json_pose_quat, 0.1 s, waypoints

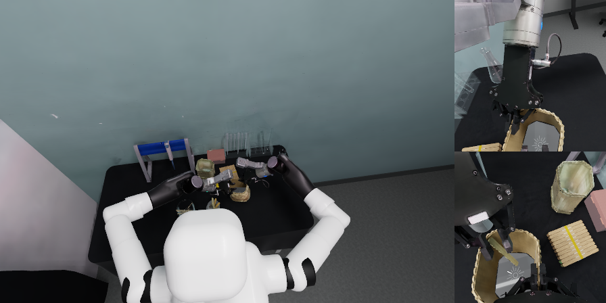R 508 -136 169, 21 64 -74, 97 -21 10, 3. L 461 -89 182, 24 -76 -61, -97 -14 -21, 20. Camera -111 -24 1213, 62 -4 -79, -8 -100 -1
{"right": {"position": [0.508, -0.136, 0.169], "rotation": [0.187, -0.715, -0.600, -0.307], "gripper": 0.003}, "left": {"position": [0.461, -0.089, 0.182], "rotation": [0.212, 0.645, -0.622, 0.389], "gripper": 0.020}}

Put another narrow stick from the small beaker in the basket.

{"right": {"position": [0.508, -0.136, 0.170], "rotation": [0.187, -0.715, -0.600, -0.306], "gripper": 0.000}, "left": {"position": [0.448, -0.064, 0.202], "rotation": [0.210, 0.646, -0.623, 0.388]}}
